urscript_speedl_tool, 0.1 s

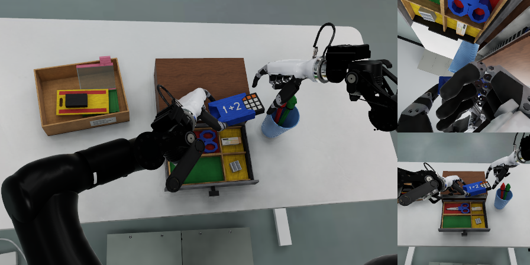R 279 737 377, -61 68 -41, -25 32 91, 76, tips -45 104 189, -40 194 200, -49 123 148, -68 130 138, -87 137 128. L 179 763 341, 89 45 10, -26 31 91, 66, tips 35 97 188, 36 195 198, 43 125 148, 65 130 140, 85 134 133. Camera 911, 15 92 35, 99 -17 0

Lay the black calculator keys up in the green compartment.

speedl(in_tool([0.008, 0.000, 0.001, 0.00, 0.00, 0.00]), a=5) # right
rq_move(56) # right
set_thumb([0.000, 0.000, 0.000]) # right
set_index([0.000, 0.000, 0.000]) # right
set_middle([0.000, 0.000, 0.000]) # right
set_ring([0.000, 0.000, 0.000]) # right
set_little([0.000, 0.000, 0.000]) # right
speedl(in_tool([-0.015, 0.001, -0.001, 0.00, 0.00, 0.00]), a=5) # left
rq_move(198) # left
set_thumb([0.000, 0.000, 0.000]) # left
set_index([0.000, 0.000, 0.000]) # left
set_middle([0.000, 0.000, 0.000]) # left
set_ring([0.000, 0.000, 0.000]) # left
set_little([0.000, 0.000, 0.000]) # left
